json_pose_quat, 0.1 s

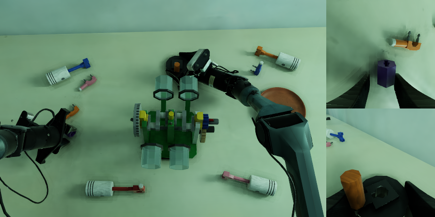R 591 -32 17, 55 80 -25, 82 -57 0, 74. L 347 295 23, 40 -29 -87, 72 -49 49, 39. Camera 18 12 855, 44 0 -90, -2 -100 -1
{"right": {"position": [0.591, -0.032, 0.017], "rotation": [0.285, -0.700, -0.367, -0.543], "gripper": 0.074}, "left": {"position": [0.347, 0.295, 0.023], "rotation": [0.228, 0.857, 0.449, 0.112], "gripper": 0.039}}

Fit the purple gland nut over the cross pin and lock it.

{"right": {"rotation": [0.285, -0.699, -0.367, -0.543], "gripper": 0.033}, "left": {"position": [0.352, 0.294, 0.024], "rotation": [0.228, 0.860, 0.440, 0.117]}}
